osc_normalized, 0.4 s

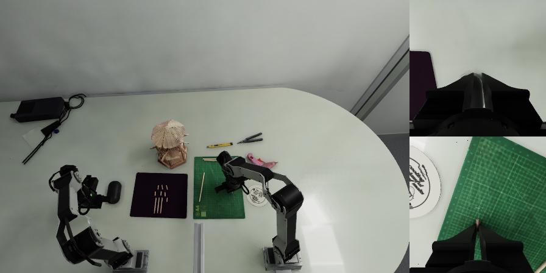R 274 -128 15, 0 1 -100, -36 93 1, 3. L 192 428 95, -1 0 -100, 2 100 0, 12. Camera -106 -19 1015, 56 0 -83, -2 -100 -2

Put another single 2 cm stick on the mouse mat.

[-0.036, 0.088, 0.151, -0.006, 0.010, -0.047, 1.00, 0.000, 0.000, 0.000, 0.000, 0.000, 0.000, 0.73]
